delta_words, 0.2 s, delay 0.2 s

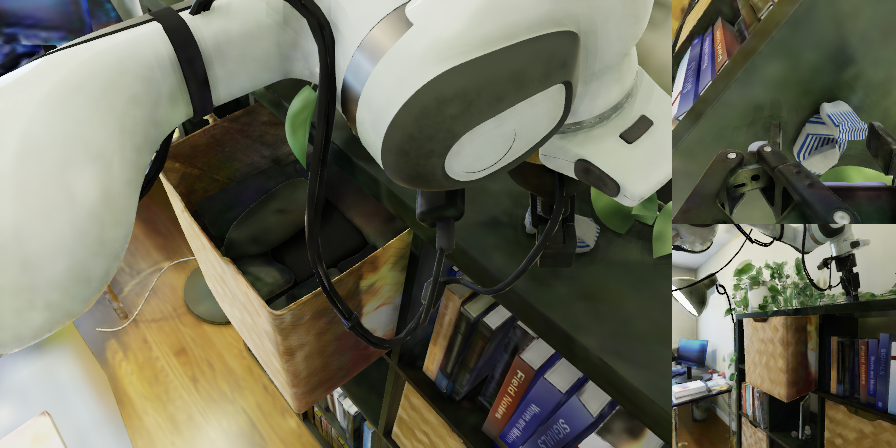R 211 383 328, 32 93 19, 12 -24 96, 67. Camera 778, 0 76 65, 100 0 0

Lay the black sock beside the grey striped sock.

R left 53 up 54 tipnear 2 ccw 7 open 21
